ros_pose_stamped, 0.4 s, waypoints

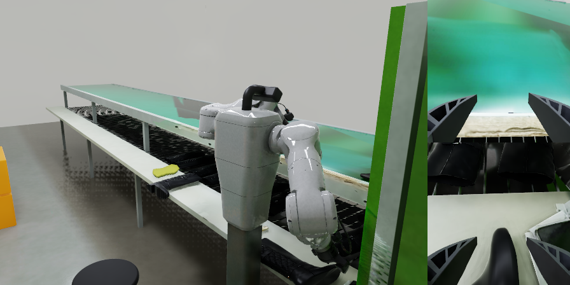R 165 -273 45, 59 -10 -80, -16 -99 1, 68. L 390 72 407, 71 -17 -68, -13 -98 12, 80. Camera -867 -767 785, 65 72 -25, 75 -67 0
right_pose: {position: {x: 0.1647, y: -0.2733, z: 0.0450}, orientation: {x: 0.946, y: -0.074, z: 0.313, w: 0.028}}
right_gripper: {position: 0.0679}
left_pose: {position: {x: 0.3899, y: 0.0722, z: 0.4071}, orientation: {x: 0.916, y: -0.037, z: 0.391, w: 0.079}}
left_gripper: {position: 0.0800}

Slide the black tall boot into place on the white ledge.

right_pose: {position: {x: 0.1558, y: -0.2720, z: 0.0367}, orientation: {x: 0.944, y: -0.079, z: 0.318, w: 0.029}}
right_gripper: {position: 0.0639}
left_pose: {position: {x: 0.3967, y: 0.0701, z: 0.4117}, orientation: {x: 0.913, y: -0.019, z: 0.404, w: 0.049}}
